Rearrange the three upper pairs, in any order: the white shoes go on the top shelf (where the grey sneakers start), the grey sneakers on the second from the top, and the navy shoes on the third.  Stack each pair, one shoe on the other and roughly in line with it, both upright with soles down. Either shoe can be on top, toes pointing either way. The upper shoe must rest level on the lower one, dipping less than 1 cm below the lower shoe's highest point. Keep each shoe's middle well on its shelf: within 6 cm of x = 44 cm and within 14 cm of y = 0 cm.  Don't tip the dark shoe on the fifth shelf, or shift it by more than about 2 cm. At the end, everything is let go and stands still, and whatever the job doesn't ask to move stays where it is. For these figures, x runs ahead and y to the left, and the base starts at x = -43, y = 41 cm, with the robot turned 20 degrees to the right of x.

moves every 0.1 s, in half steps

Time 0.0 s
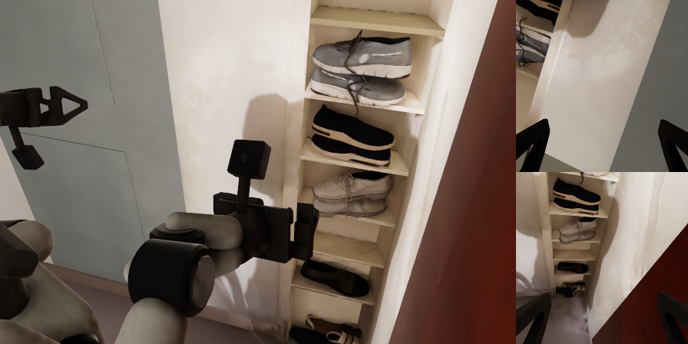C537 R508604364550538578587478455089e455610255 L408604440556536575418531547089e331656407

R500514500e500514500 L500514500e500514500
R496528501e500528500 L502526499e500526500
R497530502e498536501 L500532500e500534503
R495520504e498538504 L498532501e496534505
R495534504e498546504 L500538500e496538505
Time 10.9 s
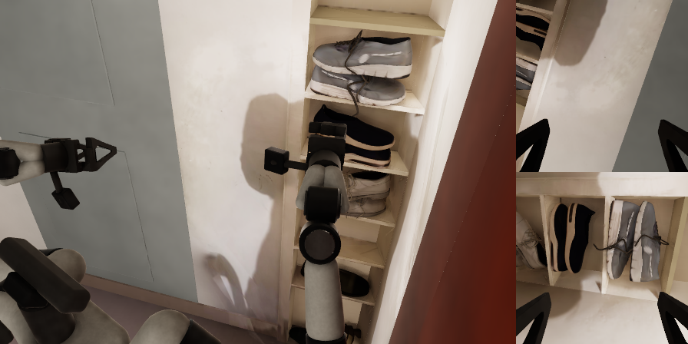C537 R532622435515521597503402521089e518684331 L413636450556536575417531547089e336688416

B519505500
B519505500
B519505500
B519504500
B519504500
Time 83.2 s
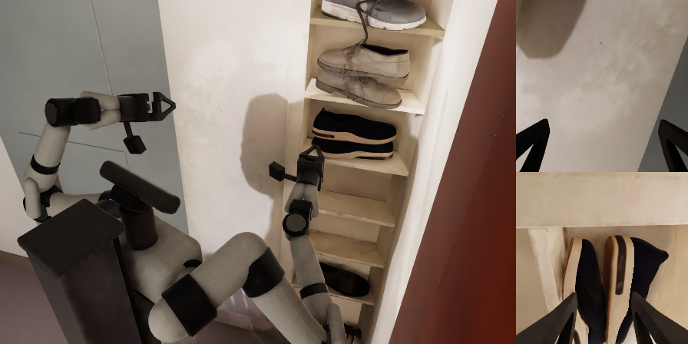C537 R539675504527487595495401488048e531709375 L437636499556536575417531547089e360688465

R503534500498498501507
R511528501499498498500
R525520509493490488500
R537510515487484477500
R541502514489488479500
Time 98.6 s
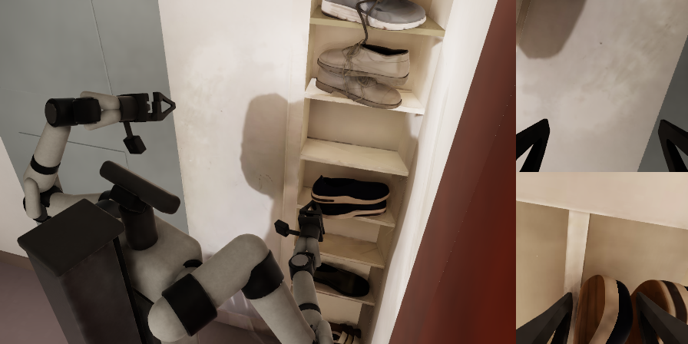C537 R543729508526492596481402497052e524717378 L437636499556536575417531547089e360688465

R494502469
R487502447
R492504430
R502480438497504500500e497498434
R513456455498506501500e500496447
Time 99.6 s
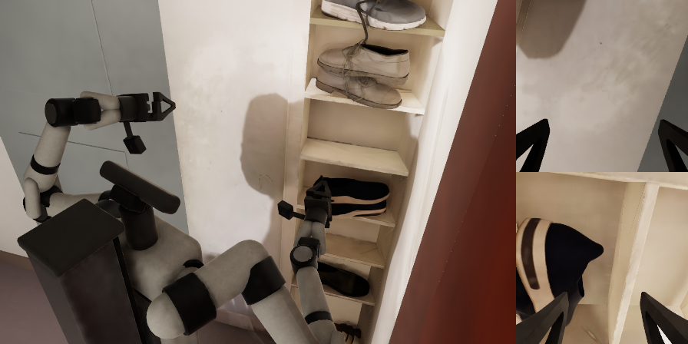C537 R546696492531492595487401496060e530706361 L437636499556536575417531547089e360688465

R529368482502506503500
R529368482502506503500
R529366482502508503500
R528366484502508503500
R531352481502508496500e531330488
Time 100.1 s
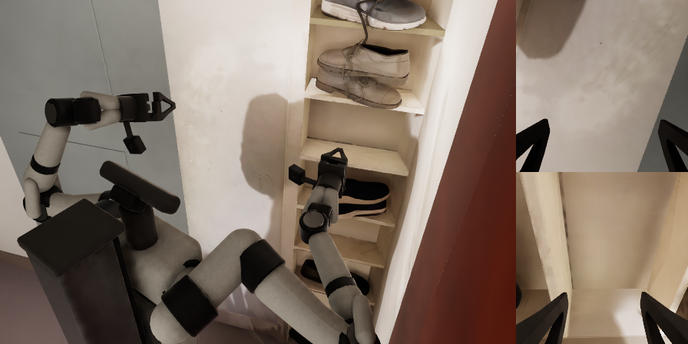C537 R553665489536494593495400496060e540680359 L437636499556536575417531547089e360688465

R533340480506508495500
R531354481504506499500
R532366483502508503500
R531366484502508503500
R525360483502506503500e495438506
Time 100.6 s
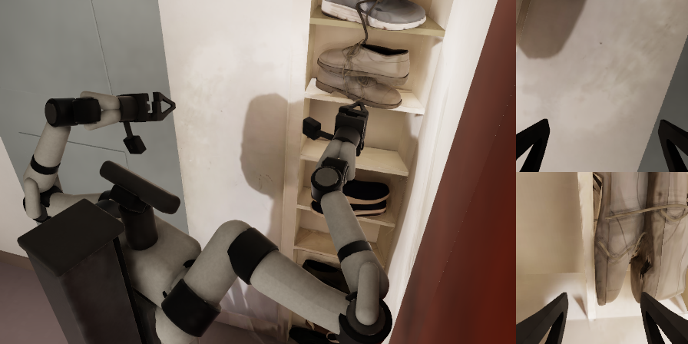C537 R561630485542493591497400494060e541661359 L437636499556536575417531547089e360688465

R525356480505506504500e493440510
R519354483505506504500
R518356484505506504500
R516356485505504504500
R517358487505504504500
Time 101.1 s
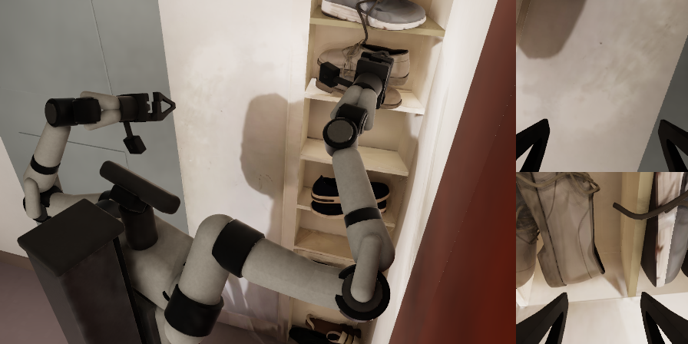C537 R568597481547494588503400492060e540649365 L437636499556536575417531547089e360688465

R519374495504504502500
R516388505506504501500
R515434519
R512466529
R505488519
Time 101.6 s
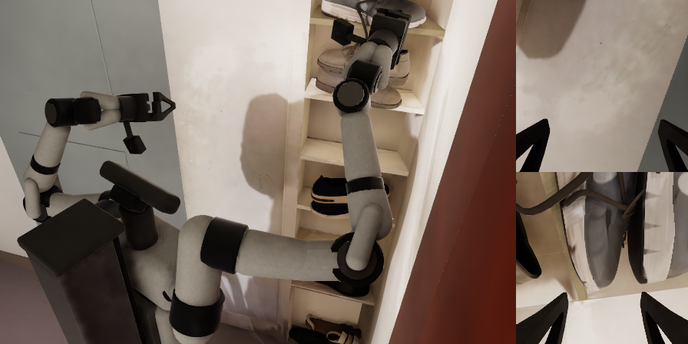C537 R573578484549492587504401489060e538642376 L437636499556536575417531547089e360688465

R503498508
hold
hold
hold
R509496508
R516496521
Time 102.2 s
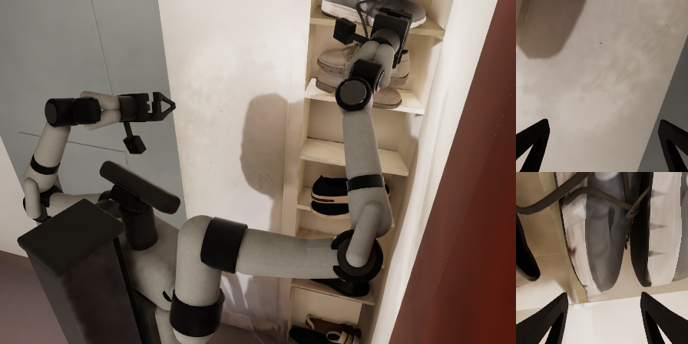C537 R575579486549492587504401489060e538642378 L437636499556536575417531547089e360688465

R520500533
R516496538
R515494539
R515494536
R513496533
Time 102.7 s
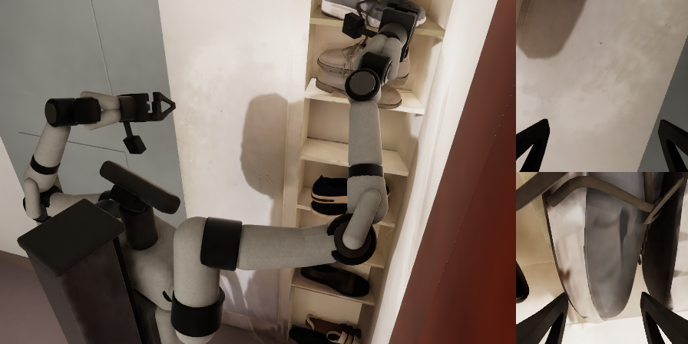C537 R581579494549494587505401490060e537641387 L437636499556536575417531547089e360688465

R510496530
R502494516502500499460
R498494504502500499460
R497498500500500500460
R497496500502500499460
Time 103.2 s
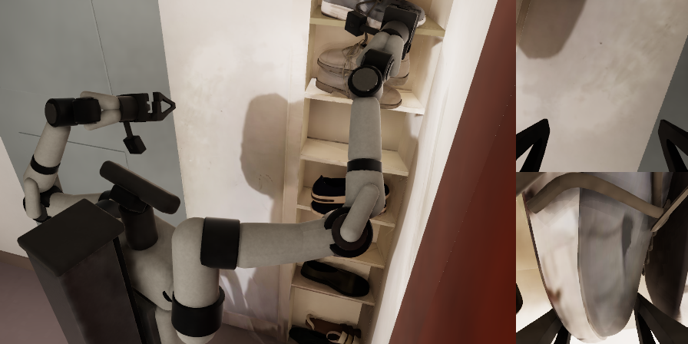C537 R582579497550493587505401490048e536641391 L437636499556536575417531547089e360688465

R497496500502500499460
R496488498
R496476495
R494468495
R492462493
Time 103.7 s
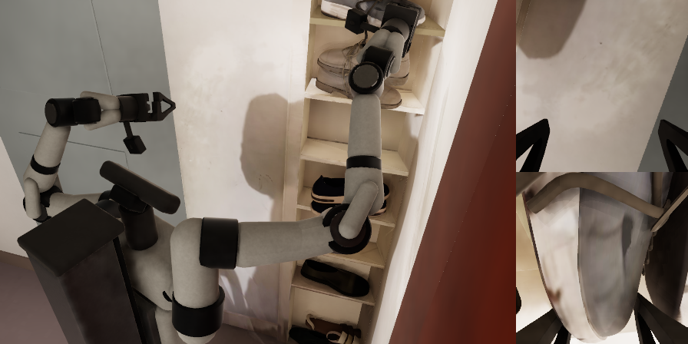C537 R582578498549496587506401492048e536640391 L437636499556536575417531547089e360688465

R493464490
R491470489505500496490
R494476489
R496478488
R496478488505502496490
R499478488506502498490
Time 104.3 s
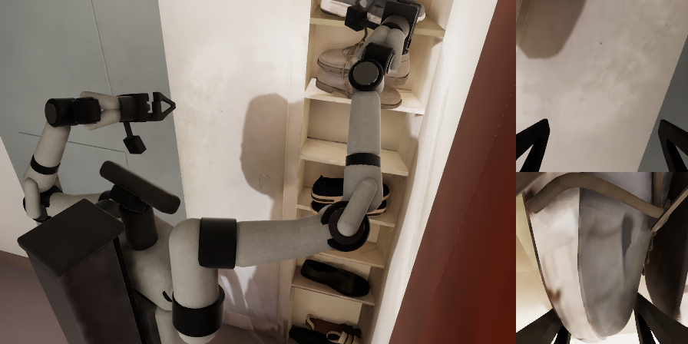C537 R582577498549496587506401492048e535639392 L437636499556536575417531547089e360688465

R497480490
R498484491
R499492496
hold
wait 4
R497504487500494500490
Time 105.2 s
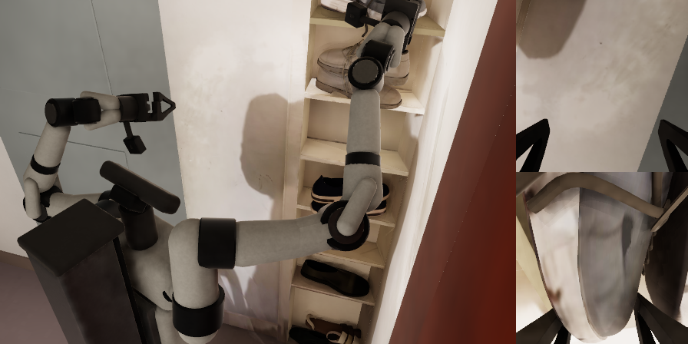C537 R581574497549493587505401489048e535639391 L437636499556536575417531547089e360688465

R494506472500490500490
R487510444498480501490
R488518426496474501490
R491528419496472501490
R493540422497472502490
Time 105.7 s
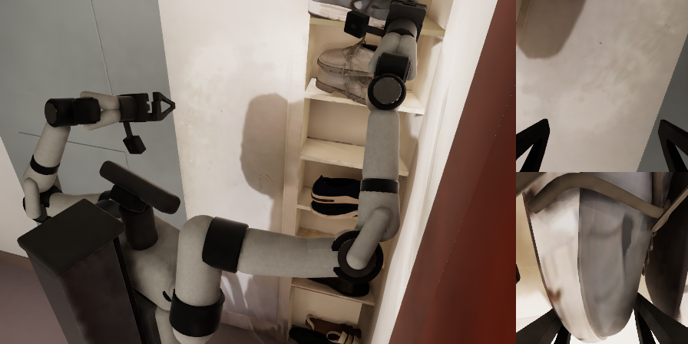C537 R575572480530490595505401488048e539644377 L437636499556536575417531547089e360688465

R499578453494480502490
R506608478492490503490
R510640500494494505490
R515658506494498505490e508576448
R518666507492500506490e506582455
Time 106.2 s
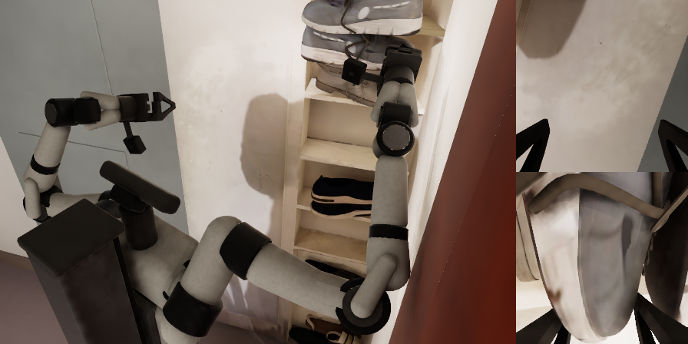C537 R573594474523489597504401488048e541656361 L437636499556536575417531547089e360688465

R515670509493498508490
R516666508493500508490
R511662504495498506490
R506662505495498506490
R508662504496498505490
